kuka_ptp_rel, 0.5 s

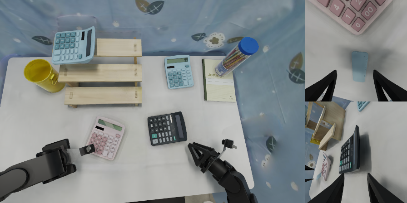R joints 26 19 -5 -98 -68 16 35, 275 -230 57, 72 54 -44, 4 -66 -75, 39. L joints 36 -50 -80 108 34 -10 -79, 285 235 55, 9 19 -98, -96 -24 -14, 63. Camera 296 -26 663, 26 -10 -96, -9 -99 8

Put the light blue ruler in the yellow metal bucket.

R: GRIP(39.6)
L: PTP_REL {A1 0.17, A2 0.20, A3 -0.23, A4 0.02, A5 0.11, A6 0.22, A7 -0.13}
L: GRIP(64.1)
